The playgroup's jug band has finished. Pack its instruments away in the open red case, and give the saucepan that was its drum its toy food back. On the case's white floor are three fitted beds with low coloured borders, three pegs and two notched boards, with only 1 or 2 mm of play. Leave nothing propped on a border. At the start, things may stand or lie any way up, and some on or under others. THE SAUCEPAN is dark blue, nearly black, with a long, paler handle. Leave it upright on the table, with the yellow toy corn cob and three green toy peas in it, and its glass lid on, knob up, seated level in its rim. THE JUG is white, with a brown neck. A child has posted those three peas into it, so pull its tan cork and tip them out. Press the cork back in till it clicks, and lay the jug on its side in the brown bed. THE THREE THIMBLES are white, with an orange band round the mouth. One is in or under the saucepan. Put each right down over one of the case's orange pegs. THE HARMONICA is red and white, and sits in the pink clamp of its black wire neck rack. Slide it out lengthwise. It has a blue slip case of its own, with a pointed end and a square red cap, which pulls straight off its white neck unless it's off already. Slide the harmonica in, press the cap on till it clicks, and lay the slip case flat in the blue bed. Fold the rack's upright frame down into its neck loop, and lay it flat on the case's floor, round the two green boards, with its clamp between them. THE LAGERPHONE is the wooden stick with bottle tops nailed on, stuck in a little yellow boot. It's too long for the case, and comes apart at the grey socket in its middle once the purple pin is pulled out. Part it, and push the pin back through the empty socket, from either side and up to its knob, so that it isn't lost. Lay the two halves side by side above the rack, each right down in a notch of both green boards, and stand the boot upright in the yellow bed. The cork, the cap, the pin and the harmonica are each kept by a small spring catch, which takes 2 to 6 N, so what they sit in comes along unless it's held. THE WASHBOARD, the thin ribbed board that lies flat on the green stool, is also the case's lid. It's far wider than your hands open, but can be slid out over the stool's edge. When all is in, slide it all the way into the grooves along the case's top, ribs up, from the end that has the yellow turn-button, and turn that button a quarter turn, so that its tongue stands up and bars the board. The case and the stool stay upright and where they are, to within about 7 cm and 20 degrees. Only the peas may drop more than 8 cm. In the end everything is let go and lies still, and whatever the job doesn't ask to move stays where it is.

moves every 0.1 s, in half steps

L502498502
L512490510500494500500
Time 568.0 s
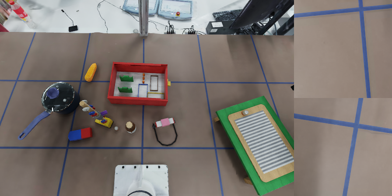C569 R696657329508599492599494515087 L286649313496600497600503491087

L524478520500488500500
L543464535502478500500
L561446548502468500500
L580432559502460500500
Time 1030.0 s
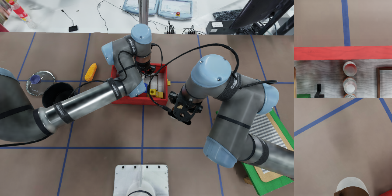C569 R540648298500600501413500548030 L497678354501600502600499494027

L535488437533572468500
L545466409547592457500
L544434382558604451500
L541402363566608448500
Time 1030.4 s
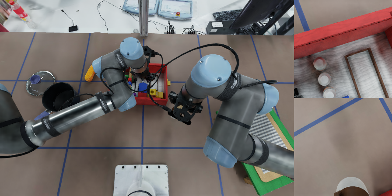C569 R540648298500600501413500548030 L502675345520597515590488459027

L529376355568600447500
L518368363563586454500
L510384386550564463500
L504416422534542476500
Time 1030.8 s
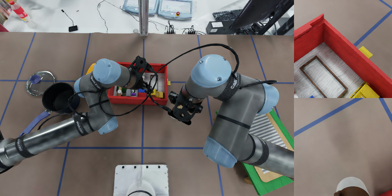C569 R540648298500600501413500548030 L505663331544586526568487428027

L503448451522524484500
L503472473511512492500
L503486485505506495500
L503494491
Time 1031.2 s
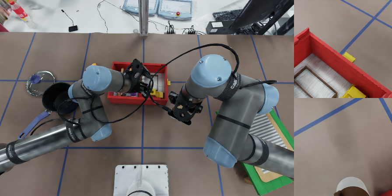C569 R540648298500600501413500548030 L505656326552581528560489421027

L503498493
L501500496
hold
hold
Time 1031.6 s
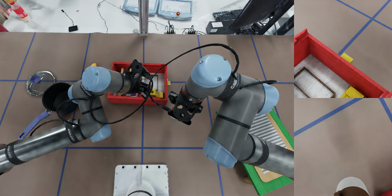C569 R540648298500600501413500548030 L505656325553580528559489420027

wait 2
L500496486508506497500
L495484450523522484500
L489464415540536473500
L485456403543540470500
L486460421536532475500
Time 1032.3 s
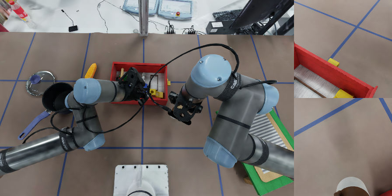C569 R540648298500600501413500548030 L504653317563572531549495413027

L489470447523520484500
L493482471514512489500
L496490487507506495500
L497494494
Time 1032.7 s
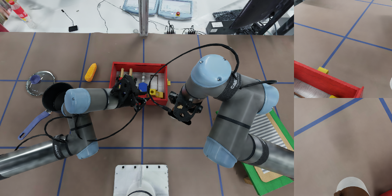C569 R540648298500600501413500548030 L503651312569566532542500409027

hold
hold
hold
hold
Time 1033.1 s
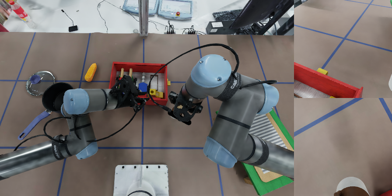C569 R540648298500600501413500548030 L503650312569565532542500409027

hold
R493500507498504502490
R480496524492514512490
R462486551484526523490
R448470584476540535490
R441450612470548546490
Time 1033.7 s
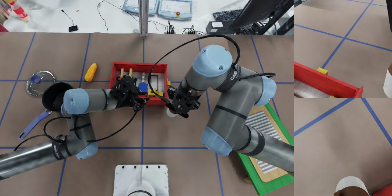C569 R537647303492600496418496557030 L503650312569565532542500409027

R444428632464550551490
R455410636462548551490
R470404627466540547490
R483416600472530537490
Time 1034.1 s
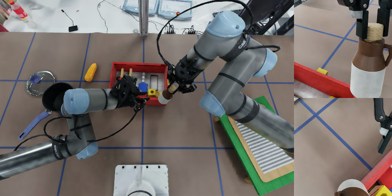C569 R530638318470594485432490573030 L503650312569565532542500409027

R494438568482520526490
R499460541490512514490
R500478520495506507490
R500488510
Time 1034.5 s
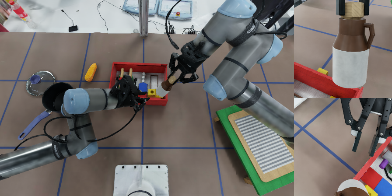C569 R530632324462591482438489578030 L503650312569565532542500409027

R499494506
R499496504
hold
hold
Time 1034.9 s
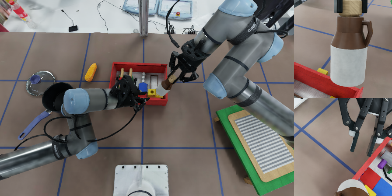C569 R530632325461590482438489578030 L503650312569565532542500409027

hold
hold
hold
L511496504500500500540
L520492509500500500540
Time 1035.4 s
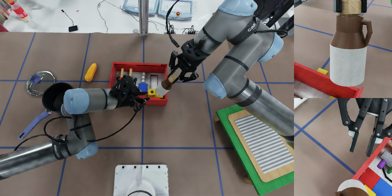C569 R530632325461590482438489578030 L503650312569565532542500409027

L529486515502500500540
L536482518502500500540
L536482518502500500540
L538480520502500500525
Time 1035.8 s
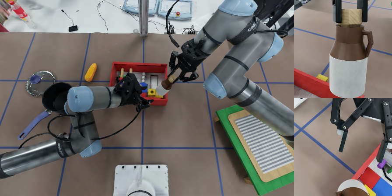C569 R530632325461590482438489578030 L507648314569565532542500409067

L538480520502500498510
L540478521504502497508
L540478521504502497505
L538478520
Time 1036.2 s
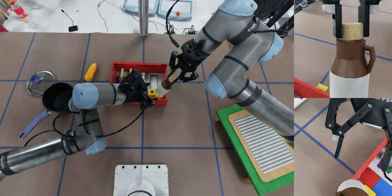C569 R530632325461590482438489578030 L511646316570564533542501409076

L540480519
L540482519
L538486520
L538486518502500500500
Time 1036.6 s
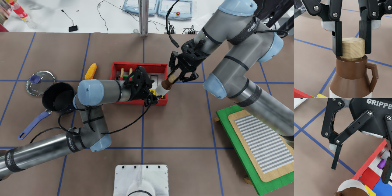C569 R530632325461590482438489578030 L516644319570563533541502409076

L533488516
L531494515
L527500514
L525504514
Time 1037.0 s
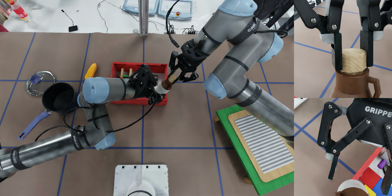C569 R530632325461590482438489578030 L519643320570563533541502409076

L522508512
L520508511
L518508511
L516506507
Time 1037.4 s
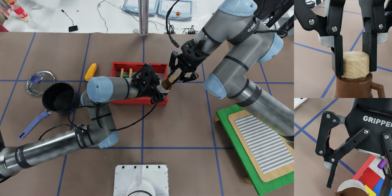C569 R530632325461590482438489578030 L522645321570563533541502409076

L514506508
L513504506
L511504504
L511504504
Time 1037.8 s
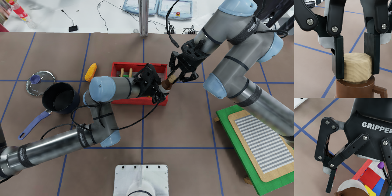C569 R530632325461590482438489578030 L523645322570563533541502409076

L511504504
L511506504
L511504502
L509504503
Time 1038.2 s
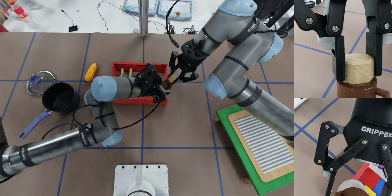C569 R530632325461590482438489578030 L524646323570563533541502409076

L508504501
L508504501
L508504501
L508504501
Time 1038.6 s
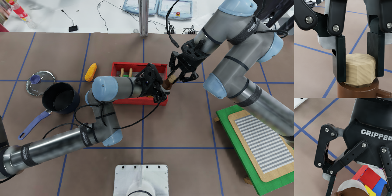C569 R530632325461590482438489578030 L524647323570563533541502409076

L510504500
L510504500
L510504500
L510504498
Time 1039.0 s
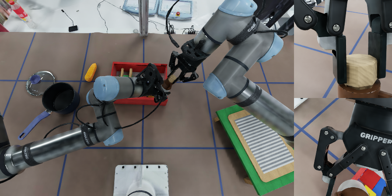C569 R530632325461590482438489578030 L525647324570563534541502409076

L508504499
L506502497
L506502497
L504500497
L504500497
L504500497
hold
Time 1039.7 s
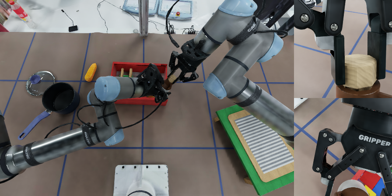C569 R530632325461590482438489578030 L526648324570563533541502409076

hold
L500498500502500500460
L500498500502500500460
L498498500502500500460
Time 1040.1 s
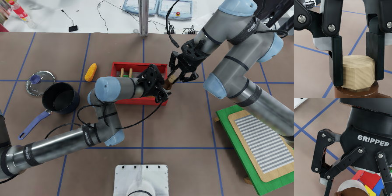C569 R530632325461590482438489578030 L526648324570563534541503409072

hold
L498500500500500500460
L498500500500500500460
L498500500500500500460
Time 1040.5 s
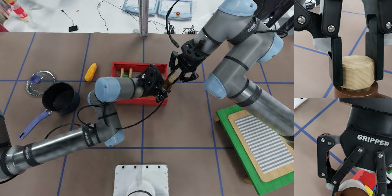C569 R530632325461590482438489578030 L526648324570563534541503409054

L496506499500500500460
L494512499
L493516497
L491520497
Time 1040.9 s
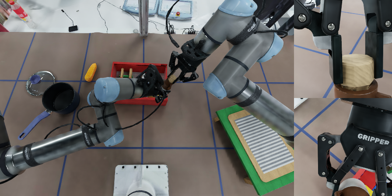C569 R530632325461590482438489578030 L526648323571562534541503409054

L491524497
L491522497
L494520499
L494518499
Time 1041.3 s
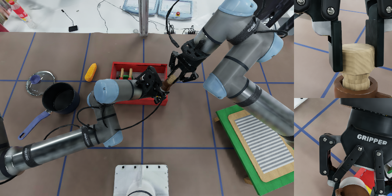C569 R530632325461590482438489578030 L525650323571562534541503409054

L496516499
L496516499
L496514499
L496514499
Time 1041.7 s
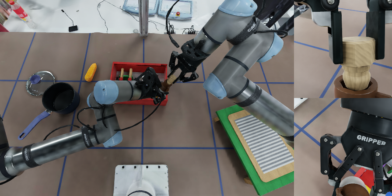C569 R530632325461590482438489578030 L524651323570562534541503409054

L496512499
L498512498
L498512498
L498512498
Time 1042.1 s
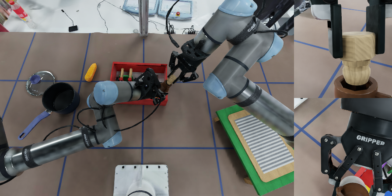C569 R530632325461590482438489578030 L524653323570562534541503409054

L498512498
L496512501
L496512501
L496512501
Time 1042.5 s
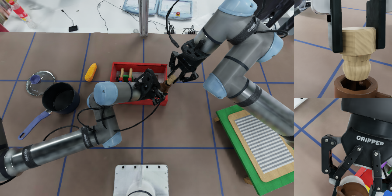C569 R530632325461590482438489578030 L523653323570562534541503409054

L498512498
L498510498
L498508498
L498506500
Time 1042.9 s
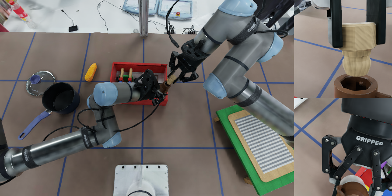C569 R530632325461590482438489578030 L523654322570562534541503409054

L500506500
L500504500
hold
hold
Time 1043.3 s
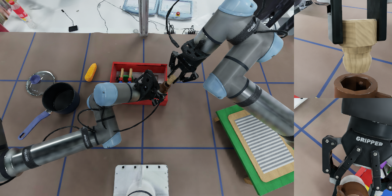C569 R530632325461590482438489578030 L523655322570563534541503409054

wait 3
L478500512499500504490
L409506539499500516490
L310506572498498533490
L193500599493494550490
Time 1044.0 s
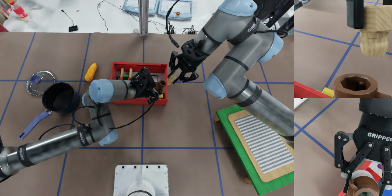C569 R530632325461590482438489578030 L514656326566567534541505409054

L229496585494494544490
L291494560494494534490
L237478551489492539490
L299480534491494528490
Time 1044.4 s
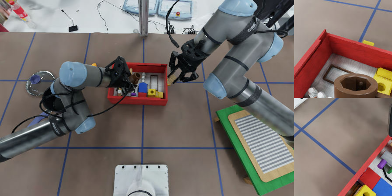C569 R530632325461590482438489578030 L483656335553578533542510410054

L208458528484488537490
L267462517487490529490
L207442499480484534490
L275450493484486525490
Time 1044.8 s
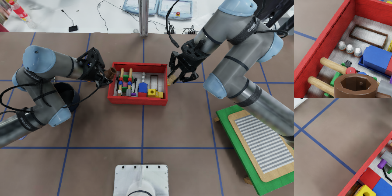C569 R530632325461590482438489578030 L456652338541586530544510411054

L243434473481482528490
L251428457478482524490
L306440459483484519490
L345448461484486515490
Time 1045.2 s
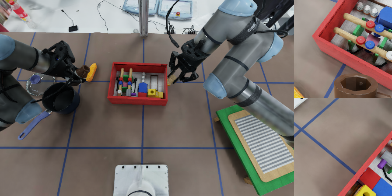C569 R530632325461590482438489578030 L424644334528593525550508414054

L404466472489492508490
L442478482495494505490
L468486490
L483492495
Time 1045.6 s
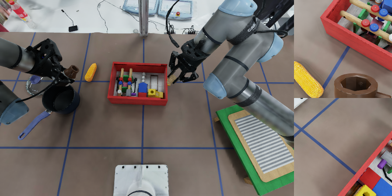C569 R530632325461590482438489578030 L415641331525594523552507415054

L491494497
L496496499
L498496500
hold
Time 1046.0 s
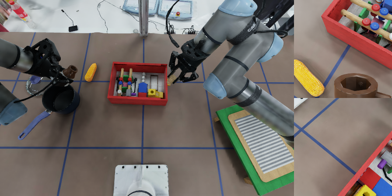C569 R530632325461590482438489578030 L414641331525594523552507415054

hold
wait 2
L476522490493496505490
L416572464479482518490
L338628421459464534490
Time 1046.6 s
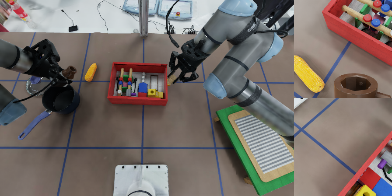C569 R530632325461590482438489578030 L411643330522595521554506416054

L347620426461466531490
L299646387449454542490
L346608410461464533490
L324612389458460538490
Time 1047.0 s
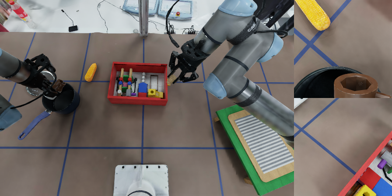C569 R530632325461590482438489578030 L390659319505600505567500426054

L344592398463466533490
L380568420472474525490
L421544445481482518490
L456526467490490510490
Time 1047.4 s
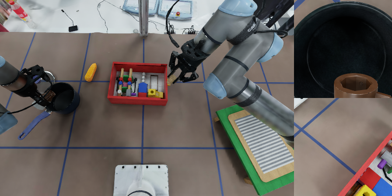C569 R530632325461590482438489578030 L375667310494600493575500434054

L478514481495494505490
L490508490
L495506493
L497504496
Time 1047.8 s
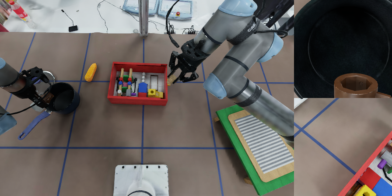C569 R530632325461590482438489578030 L373668308492599491577500436054

hold
hold
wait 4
L502500502
L500504500488502510490
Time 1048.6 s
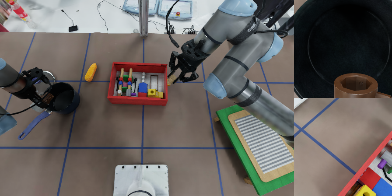C569 R530632325461590482438489578030 L372669308492599491577500436054

L498508498477502518490
L497508496477502520490
L497506494468500526490
L495502493465500531490
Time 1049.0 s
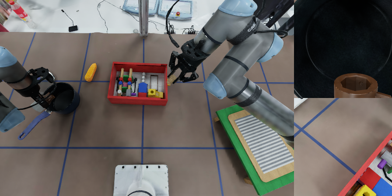C569 R530632325461590482438489578030 L372670308484597481576500435054

L495500493458500536490
L495498493454500539490
L497496492452500541490
L497494494450500541490
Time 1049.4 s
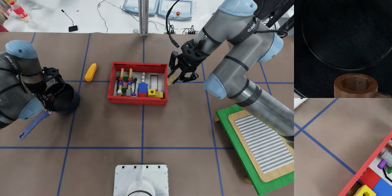C569 R530632325461590482438489578030 L371670307470588465576500435054

L499494496450500541490
L501494496450500541490
L502492498450500541490
L504490499450500541490
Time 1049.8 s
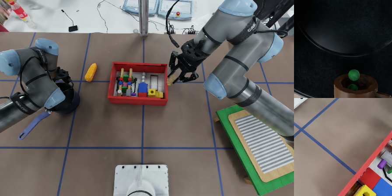C569 R530632325461590482438489578030 L371670307456573448576500435054

L504490501452500539490
L507490503456500536490
L507490503461500531490
L507492503466500528490
